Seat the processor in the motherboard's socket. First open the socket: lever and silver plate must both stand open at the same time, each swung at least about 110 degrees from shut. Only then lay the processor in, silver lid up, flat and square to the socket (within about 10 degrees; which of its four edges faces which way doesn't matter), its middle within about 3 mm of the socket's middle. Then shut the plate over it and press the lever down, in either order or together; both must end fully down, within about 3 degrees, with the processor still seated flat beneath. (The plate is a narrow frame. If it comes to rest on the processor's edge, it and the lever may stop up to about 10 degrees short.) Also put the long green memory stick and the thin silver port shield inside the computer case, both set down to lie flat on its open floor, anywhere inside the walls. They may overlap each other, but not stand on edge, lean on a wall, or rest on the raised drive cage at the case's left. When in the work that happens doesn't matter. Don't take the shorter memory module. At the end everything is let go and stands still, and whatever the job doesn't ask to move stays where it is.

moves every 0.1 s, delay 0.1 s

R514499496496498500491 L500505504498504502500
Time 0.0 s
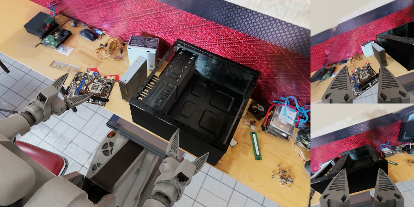C559 R533689325545535582578528444119e480643172 L421693390544537582577531444119e356656240

R528499492492495501490 L499510508496508504495
R531500489490493501495 L501508511495510504495e469529539
R519503492492495501500e505508504 L503503509497507502500e468518533
R520505491492496501491e507516507 L504504508498508503495
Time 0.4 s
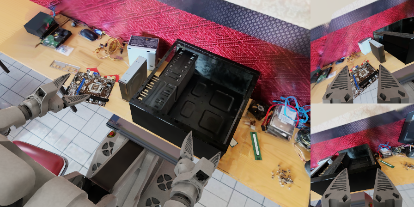C559 R543687323541542581581525447109e486641171 L419697392549543576571531436114e351662247

R531498491492496501491 L502509508496510504495
R537498490491495500495 L501511510495511505500
R523500494493495500500e525509510 L502506508497507503500
R522501494493495501490e526511513 L502506509497507503494
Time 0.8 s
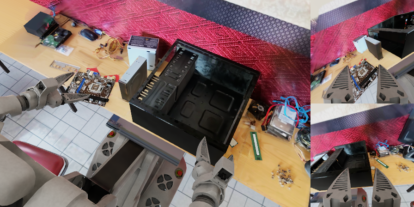C559 R555688319535553577584519449099e496643174 L419700396556551566559532426109e341670263

R531496493492495501490 L500510509496509504494
R537496491491494500500 L500511511496510505500
R523499495493495500500e529498513 L501507508497507503500
R523503495492495501491e531498517 L501507508496508503494
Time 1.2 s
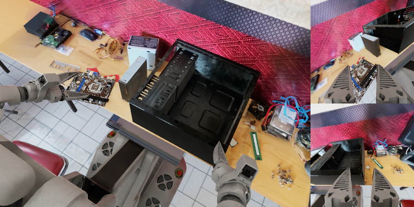C559 R566687315529561573587514453088e509642179 L419704399560557556548530418102e335673277

R530500496491494501491 L500510509495510504494
R537499495490494501500 L498511512495510505500
R522501497493496500500 L499506509497506503500e479485532
R523508500491495500493 L499507509497508504495e477479535
